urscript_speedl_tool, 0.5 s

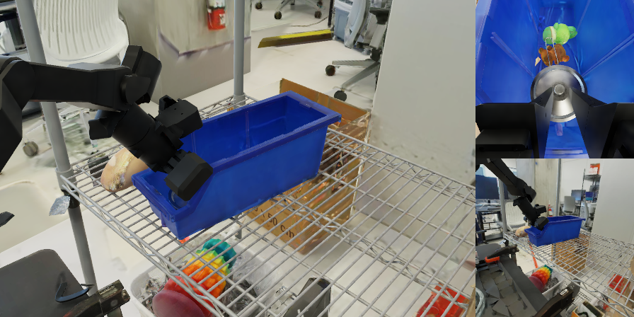R -79 431 618, 47 81 34, 59 -1 -80, 22. Camera 509, 0 54 84, 100 0 0

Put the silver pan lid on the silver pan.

speedl(in_tool([0.037, 0.011, -0.215, 0.09, 0.00, -0.12]), a=5)
rq_move(1)
